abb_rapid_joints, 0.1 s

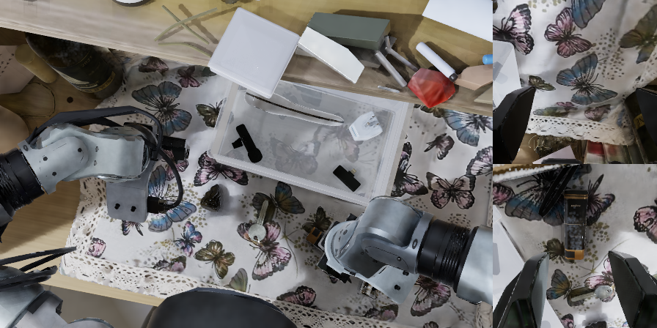R joints -112 -60 99 -31 -64 -63 22, 174 -109 69, -2 0 -100, -92 38 2, 44. L joints -94 84 -87 -20 25 -34 -62, 257 172 86, 25 2 -97, -6 100 0, 81. Camera 148 12 832, 15 3 -99, 22 -98 0
T_ROB_R: MoveAbsJ [-111.8,-60.1,98.5,-30.7,-64.1,-63.0,21.6], vmax, fine, tool0;
T_ROB_R: g_MoveTo 43.9;
T_ROB_L: MoveAbsJ [-94.3,84.1,-86.6,-19.7,25.1,-33.8,-61.7], vmax, fine, tool0;
T_ROB_L: g_MoveTo 81.3;

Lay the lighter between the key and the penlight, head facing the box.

T_ROB_R: MoveAbsJ [-109.6,-59.2,98.9,-30.1,-66.4,-61.9,21.7], vmax, fine, tool0;
T_ROB_R: g_MoveTo 44.5;
T_ROB_L: g_MoveTo 81.8;
